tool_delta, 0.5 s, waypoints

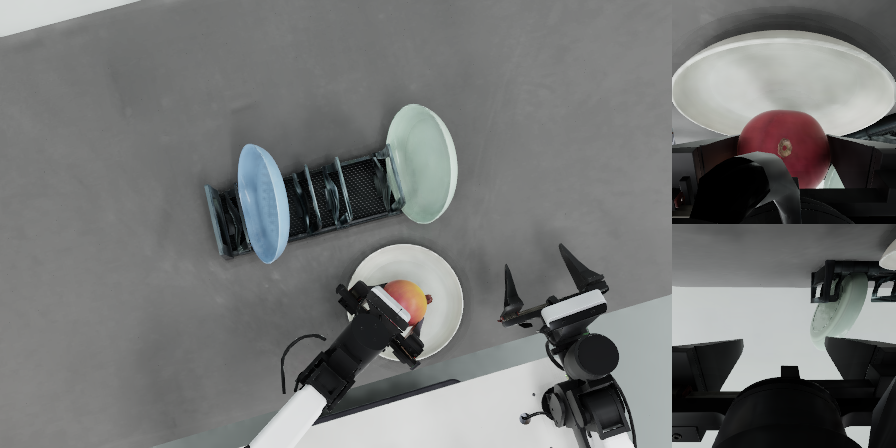R 317 1207 155, -31 19 93, -95 0 -31, 89. L 108 1268 92, 54 67 51, -70 1 72, 76. Camera 1327, 0 98 18, 100 0 0

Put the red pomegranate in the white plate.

R500500500 L506499516499499499489
